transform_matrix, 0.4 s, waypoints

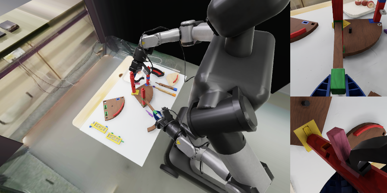R 474 -43 138, 7 56 -83, 6 83 56, 0. L 210 95 109, 81 -41 -41, -45 -89 0, 18. Camera 104 436 910, 24 -45 -86, -88 -47 0
right matrix: -0.996 0.058 0.067 0.474 0.086 0.826 0.557 -0.043 -0.023 0.561 -0.828 0.138; gripper: 0.000
left matrix: 0.369 -0.449 0.814 0.210 -0.184 -0.894 -0.409 0.095 0.911 0.001 -0.412 0.109; gripper: 0.018

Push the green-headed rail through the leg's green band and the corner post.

right matrix: -0.996 0.056 0.068 0.474 0.085 0.826 0.557 -0.043 -0.025 0.560 -0.828 0.138
left matrix: 0.368 -0.450 0.814 0.256 -0.185 -0.893 -0.410 0.072 0.911 0.000 -0.412 0.109; gripper: 0.000
